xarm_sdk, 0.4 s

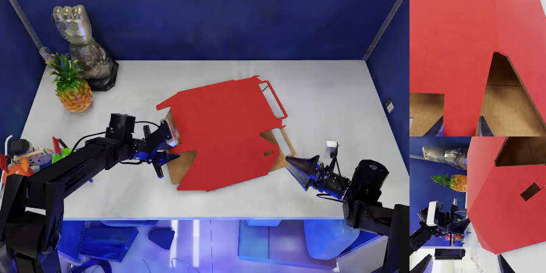R 347 -254 118, 62 76 -17, 3 -24 -97, 49. L 438 51 60, 21 -78 -58, -97 -26 0, 25. Camera 4 -4 846, 52 -4 -85, -7 -100 0
right.set_servo_cartesian([346.6, -253.7, 118.3, -100.1, -10.0, -37.4])
right.set_gripper_position(472)
left.set_servo_cartesian([438.2, 51.1, 59.9, -179.8, -54.2, -75.2])
left.set_gripper_position(237)

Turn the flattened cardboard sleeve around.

right.set_servo_cartesian([346.7, -253.8, 118.4, -100.2, -10.1, -37.3])
right.set_gripper_position(482)
left.set_servo_cartesian([444.1, 49.8, 59.8, -180.4, -54.8, -84.1])
left.set_gripper_position(0)
